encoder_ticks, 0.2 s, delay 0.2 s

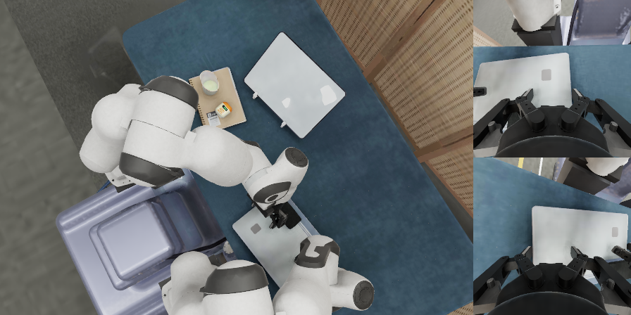R joints -11 4 -8 -159 13 147 91, 302 -343 43, -20 19 -96, -20 95 23, 85. L joints -57 19 11 -138 -54 139 127, 263 -124 37, -39 -29 -87, -19 95 -23, 85. Camera 157 -130 1369, 8 16 -98, 89 -45 0
1918,2090,1956,242,2198,3720,3080,85,1398,2263,2172,477,1428,3630,3498,85

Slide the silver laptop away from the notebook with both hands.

1884,2138,1923,319,2176,3663,3030,85,1386,2335,2143,615,1438,3609,3422,85
